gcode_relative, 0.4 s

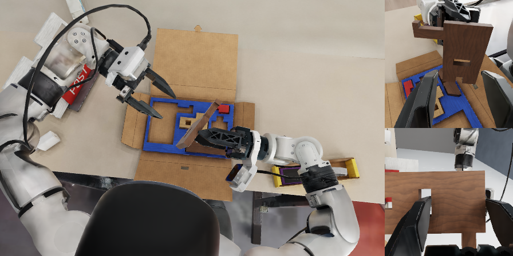R 221 -9 180, -4 98 22, -13 -22 97, 55. L 261 67 205, -31 -86 -41, -94 35 -1, 43. Camera 83 -21 684, 29 6 -96, 19 -98 0

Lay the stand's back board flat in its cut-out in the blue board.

T1 G91 G1 X0.0 Y0.0 Z0.0 A0.0 B0.0 C0.0 S32.2
T2 G91 G1 X17.2 Y37.1 Z-25.2 A-5.3 B1.9 C10.1 S41.7
